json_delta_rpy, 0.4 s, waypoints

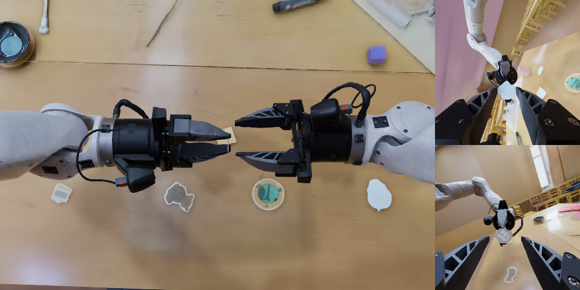R 305 -38 207, 0 100 -1, 92 0 -40, 61. L 306 -4 212, -1 -100 -3, -34 3 -94, 34. Camera 149 0 858, 23 0 -97, 0 -100 0

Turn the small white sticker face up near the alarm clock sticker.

{"right": {"position": {"x": -1.1, "y": 18.0, "z": 0.7}, "rotation": {"roll": 0.1, "pitch": 0.1, "yaw": 0.1}, "grip": 0.72}, "left": {"position": {"x": -0.9, "y": -0.4, "z": 0.1}, "rotation": {"roll": 0.0, "pitch": 0.0, "yaw": -0.2}, "grip": 0.28}}
